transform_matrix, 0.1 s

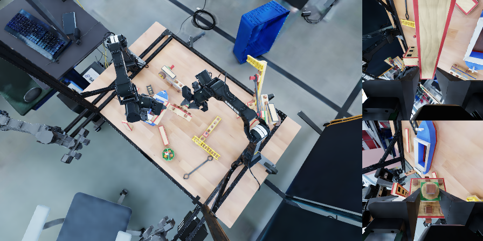R -26 -4 197, -66 42 -62, 26 -64 -72, 31. L -112 67 244, 50 -56 -66, 2 77 -64, 31. Camera -271 -193 1109, 18 16 -97, 65 -76 0
right matrix: 0.701 0.261 -0.664 -0.026 0.641 -0.640 0.424 -0.004 -0.314 -0.722 -0.616 0.197; gripper: 0.031
left matrix: -0.865 0.022 0.502 -0.112 -0.308 0.766 -0.564 0.067 -0.397 -0.642 -0.656 0.244; gripper: 0.031

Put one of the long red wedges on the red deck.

right gripper: 0.000
left matrix: -0.869 0.030 0.494 -0.109 -0.302 0.758 -0.578 0.055 -0.392 -0.651 -0.650 0.245; gripper: 0.000
